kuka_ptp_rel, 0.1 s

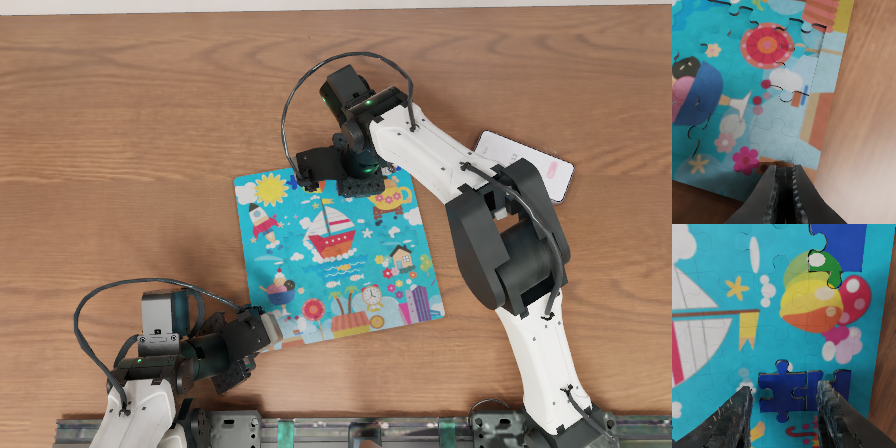R joints 32 136 105 -51 -9 -68, 399 25 27, 3 20 -98, 98 17 7, 35. L joints 2 55 4 -21 38 61, 138 157 20, 28 -60 -75, -90 -43 1, 0. Camera 27 30 890, 33 1 -95, 0 -100 -2

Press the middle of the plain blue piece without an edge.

R: PTP_REL {A1 -0.15, A2 -0.14, A3 -0.05, A4 -0.03, A5 -0.33, A6 -0.09}
R: GRIP(0.0)
L: PTP_REL {A1 -0.34, A2 -0.03, A3 -0.02, A4 0.16, A5 -0.06, A6 -0.28}
